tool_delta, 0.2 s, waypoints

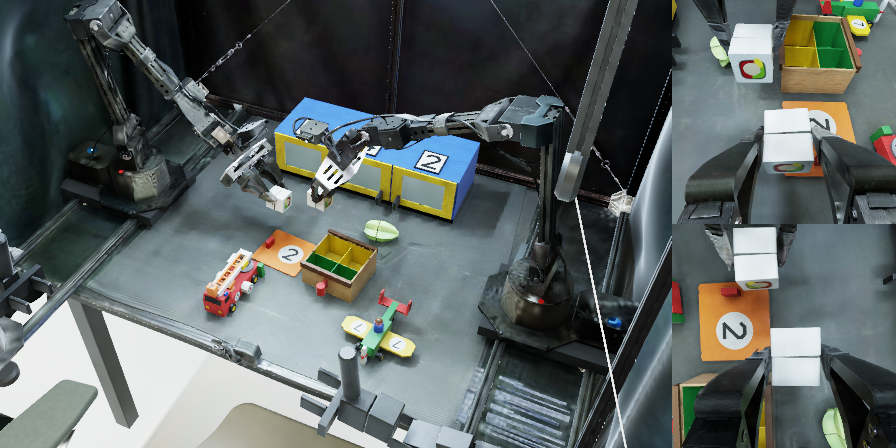R -30 949 1124, -47 86 22, 51 6 86, 37. L -124 968 1142, 74 48 -47, -49 -9 -86, 37. Camera 1076, 0 68 73, 100 0 0

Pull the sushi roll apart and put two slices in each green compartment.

R465469491495497495463 L526526530499501501463
